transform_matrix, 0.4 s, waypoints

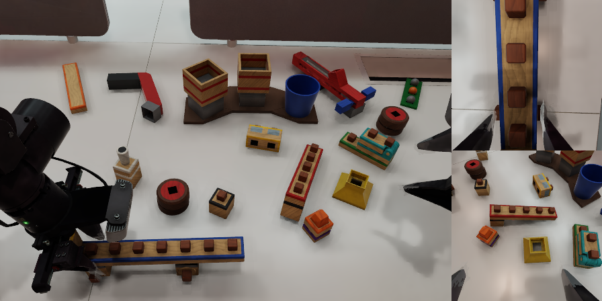R 259 -233 143, 39 68 -62, 86 -50 -2, 88. L 182 212 48, 1 -32 -95, -100 -2 0, 45. Camera -74 40 533, 68 -2 -74, 0 -100 2
right matrix: 0.326 0.863 0.386 0.259 0.526 -0.504 0.685 -0.233 0.785 -0.020 -0.619 0.143; gripper: 0.088
left matrix: 0.022 -1.000 0.007 0.182 -0.948 -0.023 -0.319 0.212 0.319 0.000 -0.948 0.048; gripper: 0.045

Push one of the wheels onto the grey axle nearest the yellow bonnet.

right matrix: 0.326 0.863 0.386 0.259 0.527 -0.505 0.684 -0.233 0.785 -0.019 -0.619 0.143
left matrix: 0.020 -1.000 0.004 0.180 -0.941 -0.020 -0.339 0.210 0.339 0.003 -0.941 0.049; gripper: 0.048
